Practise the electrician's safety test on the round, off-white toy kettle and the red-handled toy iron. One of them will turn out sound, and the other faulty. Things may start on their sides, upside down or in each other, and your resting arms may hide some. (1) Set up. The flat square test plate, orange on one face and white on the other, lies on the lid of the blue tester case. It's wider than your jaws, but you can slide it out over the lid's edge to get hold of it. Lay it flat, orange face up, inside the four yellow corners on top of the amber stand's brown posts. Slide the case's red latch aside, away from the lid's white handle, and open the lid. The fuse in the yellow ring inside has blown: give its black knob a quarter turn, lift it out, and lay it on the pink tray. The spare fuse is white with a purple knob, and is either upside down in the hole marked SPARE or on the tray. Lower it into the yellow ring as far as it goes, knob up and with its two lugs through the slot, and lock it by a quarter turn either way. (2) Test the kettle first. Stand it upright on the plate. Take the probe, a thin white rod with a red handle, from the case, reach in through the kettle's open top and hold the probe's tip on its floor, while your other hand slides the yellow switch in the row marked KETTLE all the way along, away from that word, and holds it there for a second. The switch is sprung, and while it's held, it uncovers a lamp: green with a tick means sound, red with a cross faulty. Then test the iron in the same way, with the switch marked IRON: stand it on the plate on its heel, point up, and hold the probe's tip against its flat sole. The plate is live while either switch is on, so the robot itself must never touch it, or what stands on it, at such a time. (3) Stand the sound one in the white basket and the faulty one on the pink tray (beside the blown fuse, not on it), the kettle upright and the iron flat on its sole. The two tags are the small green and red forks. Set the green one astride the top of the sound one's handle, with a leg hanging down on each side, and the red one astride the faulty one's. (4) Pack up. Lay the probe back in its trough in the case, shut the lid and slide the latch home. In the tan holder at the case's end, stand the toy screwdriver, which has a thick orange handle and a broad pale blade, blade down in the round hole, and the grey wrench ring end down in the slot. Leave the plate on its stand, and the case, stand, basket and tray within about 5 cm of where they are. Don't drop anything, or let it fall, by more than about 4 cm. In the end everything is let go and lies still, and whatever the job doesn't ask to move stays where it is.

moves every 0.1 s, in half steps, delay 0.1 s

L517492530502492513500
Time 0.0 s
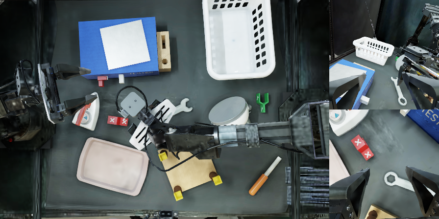C588 R482692254457587526566510574064 L456659274595515528469523592063

L535486560505484526500
L559476598507478541500
L572470620508474552500
L577480626505476564500
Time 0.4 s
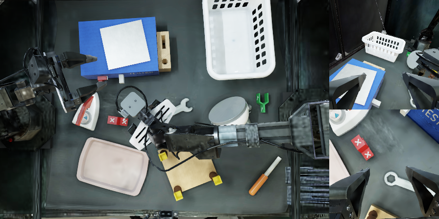C588 R482692254457587526566510574064 L464659288584537539454511588063

L573488623502480567500
L570500603492488566500
L566506589485492567500
L559518569479500565500
